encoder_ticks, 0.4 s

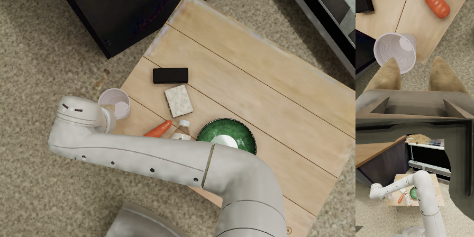R joints 15 47 85 92 -58 82 -6, 405 307 158, 17 7 -98, -91 -37 -18, 71. Camera 405 73 1012, 12 7 -99, 49 -87 0
2219,2587,3010,3100,1390,2980,1982,71

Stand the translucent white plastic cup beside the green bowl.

2233,2621,2984,3106,1354,2963,1997,46
